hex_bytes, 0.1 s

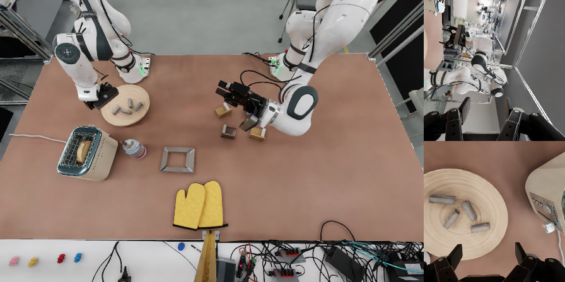R -573 744 495, -27 96 7, -55 -10 -83, 85. L 22 502 398, -90 -22 37, 15 -96 -22, 59. Camera 931, -1 94 35, 100 1 0

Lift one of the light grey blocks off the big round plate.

7FE7B18667E97FA7AE0DF8307B08827667D5806659
